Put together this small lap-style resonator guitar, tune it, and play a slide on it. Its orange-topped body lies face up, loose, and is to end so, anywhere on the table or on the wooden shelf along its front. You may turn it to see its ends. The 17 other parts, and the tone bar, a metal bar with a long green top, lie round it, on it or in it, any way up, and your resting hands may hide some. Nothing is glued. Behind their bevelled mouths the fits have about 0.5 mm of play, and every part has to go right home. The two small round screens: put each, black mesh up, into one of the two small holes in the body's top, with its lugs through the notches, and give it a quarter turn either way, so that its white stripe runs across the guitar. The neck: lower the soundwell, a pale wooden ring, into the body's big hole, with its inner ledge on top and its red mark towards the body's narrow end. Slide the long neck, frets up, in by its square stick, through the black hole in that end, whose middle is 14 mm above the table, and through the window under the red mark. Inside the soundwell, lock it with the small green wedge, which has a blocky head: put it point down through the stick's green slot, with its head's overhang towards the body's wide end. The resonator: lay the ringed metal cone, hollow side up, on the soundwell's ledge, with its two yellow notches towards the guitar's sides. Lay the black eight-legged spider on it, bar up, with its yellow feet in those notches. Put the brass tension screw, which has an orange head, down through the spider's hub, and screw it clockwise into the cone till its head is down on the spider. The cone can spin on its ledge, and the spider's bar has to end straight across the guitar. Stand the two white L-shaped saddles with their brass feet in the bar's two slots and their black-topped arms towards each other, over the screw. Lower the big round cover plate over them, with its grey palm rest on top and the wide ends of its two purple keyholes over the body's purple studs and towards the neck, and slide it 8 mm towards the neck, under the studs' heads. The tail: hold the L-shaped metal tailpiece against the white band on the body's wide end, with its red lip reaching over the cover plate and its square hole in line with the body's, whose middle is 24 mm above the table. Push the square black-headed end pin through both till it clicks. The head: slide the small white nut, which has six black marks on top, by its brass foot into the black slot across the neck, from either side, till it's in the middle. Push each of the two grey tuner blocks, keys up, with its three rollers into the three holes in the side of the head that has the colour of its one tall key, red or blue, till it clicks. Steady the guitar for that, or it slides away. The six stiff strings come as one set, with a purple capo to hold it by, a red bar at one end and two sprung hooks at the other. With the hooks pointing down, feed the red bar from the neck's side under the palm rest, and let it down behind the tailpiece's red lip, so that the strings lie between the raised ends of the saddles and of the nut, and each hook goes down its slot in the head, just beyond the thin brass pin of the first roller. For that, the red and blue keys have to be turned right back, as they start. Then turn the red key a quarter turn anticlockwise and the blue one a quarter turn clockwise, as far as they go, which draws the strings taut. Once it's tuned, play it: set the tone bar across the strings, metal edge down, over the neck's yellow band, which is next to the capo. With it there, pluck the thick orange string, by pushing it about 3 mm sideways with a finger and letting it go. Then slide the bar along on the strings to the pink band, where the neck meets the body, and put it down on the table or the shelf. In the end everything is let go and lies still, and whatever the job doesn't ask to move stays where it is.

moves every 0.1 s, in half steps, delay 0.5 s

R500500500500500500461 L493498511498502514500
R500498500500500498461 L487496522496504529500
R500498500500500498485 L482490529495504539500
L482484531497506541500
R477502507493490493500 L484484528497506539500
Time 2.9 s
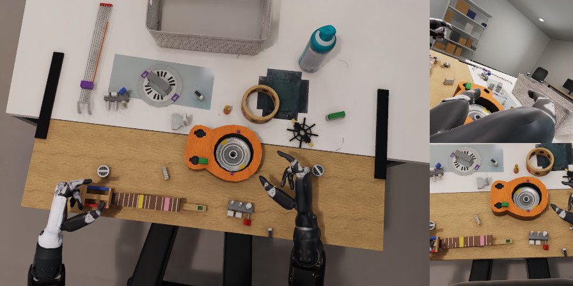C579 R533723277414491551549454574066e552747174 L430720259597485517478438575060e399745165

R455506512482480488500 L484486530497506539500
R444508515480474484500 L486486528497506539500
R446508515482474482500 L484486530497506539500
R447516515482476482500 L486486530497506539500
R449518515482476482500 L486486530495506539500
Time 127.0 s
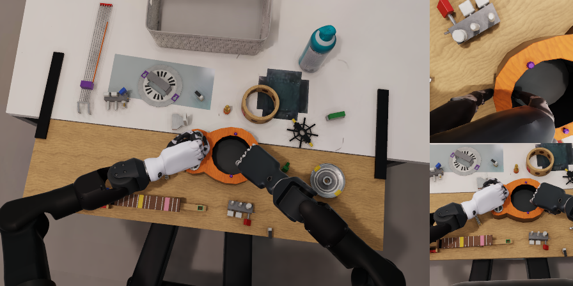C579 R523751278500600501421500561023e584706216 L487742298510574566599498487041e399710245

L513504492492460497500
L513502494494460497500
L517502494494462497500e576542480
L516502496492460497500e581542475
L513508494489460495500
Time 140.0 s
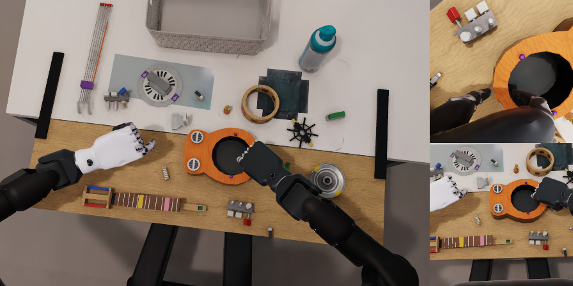C579 R524743280497600499425499566029e586698218 L455729292534591523594465502040e373687235

R513500555490532519500 L438486490477470491500
R513500555490534519500 L440486488477470491500
R511500555490534519500 L440486490477470491500
R511502555490532519500 L440484490477470491500
R511502553492532519500 L440484490477470493500
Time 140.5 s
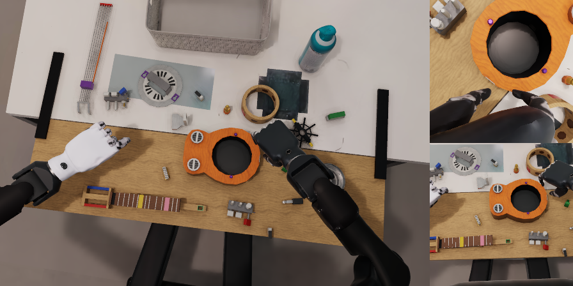C579 R530742293481598494447495584029e583700221 L442725290538592513585460535040e364682226

R504500534495520511500 L461490493488482498500
R502506528495516511500 L467492494490486497500
R502510530495518511500 L469492492485484494500
R506512531495520511500 L463490493485482494500
R499506520497512508500 L473492497492488497500
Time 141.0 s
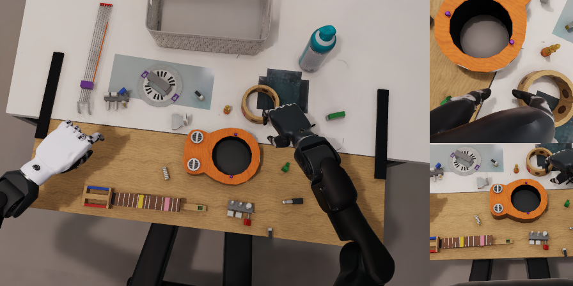C579 R534742306463593494474496596029e576701226 L428721288545589504568463564041e358676218

R496506513497508506500 L479496497494490499500
R493510509499506504500 L483498496494490497500e494500487
R493512509499506504500 L481496496494490497500
R493514507499506504500 L481498494492492497500
R495514507498506502500e482516502 L481498494492492499500
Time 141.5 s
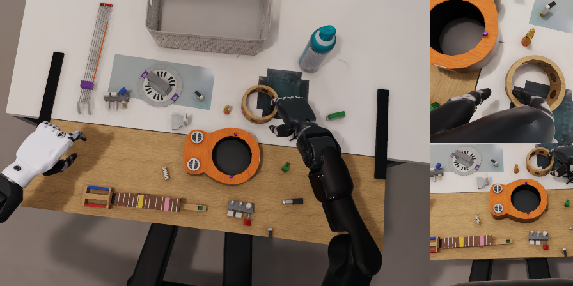C579 R536744313455589497489498599029e571702229 L420718287549587500556468576041e356672213

R495514507498506502500 L481496496494492499500
R492514501497504504500 L484496498494492499500
R494512499 L490498499
R498506500
R498504500
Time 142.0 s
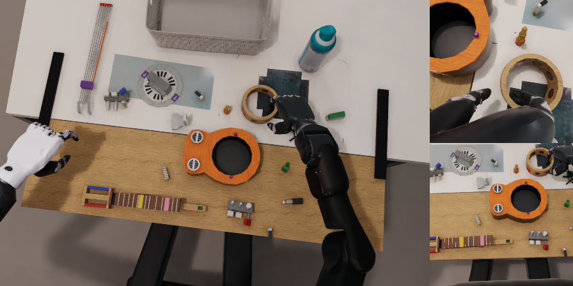C579 R536746315452587498495499600029e568703230 L416717286551586499549471582041e355670210

hold
R496502499
hold
hold
hold
